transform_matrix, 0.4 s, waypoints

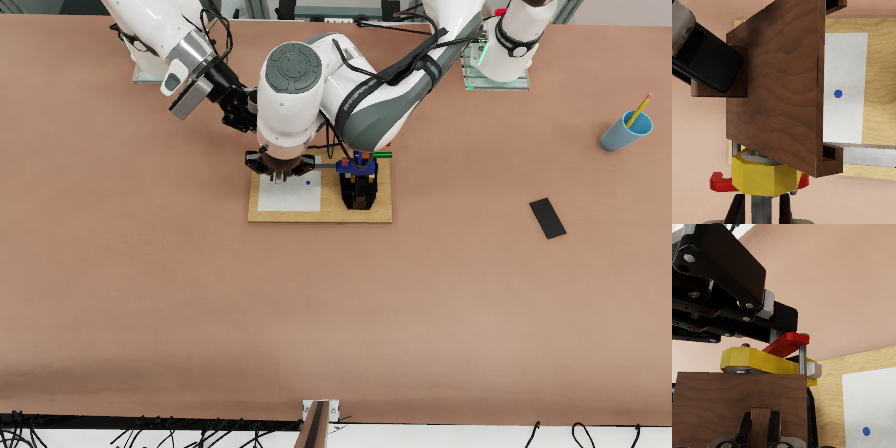R 408 -124 261, 45 65 -61, 2 -69 -72, 13. L 494 -100 233, -8 -20 -98, -5 98 -20, 24. Camera 840 27 936, -32 0 -95, -1 100 0
right matrix: 0.892 0.019 0.451 0.408 -0.314 -0.691 0.651 -0.124 0.324 -0.723 -0.611 0.261; gripper: 0.013
left matrix: -0.996 -0.045 -0.077 0.494 -0.029 0.979 -0.203 -0.100 0.084 -0.200 -0.976 0.233; gripper: 0.024

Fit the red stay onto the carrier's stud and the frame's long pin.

right matrix: 0.888 0.015 0.460 0.410 -0.322 -0.693 0.645 -0.127 0.329 -0.721 -0.611 0.261; gripper: 0.000
left matrix: -0.997 -0.045 -0.060 0.501 -0.032 0.979 -0.202 -0.100 0.068 -0.200 -0.977 0.234
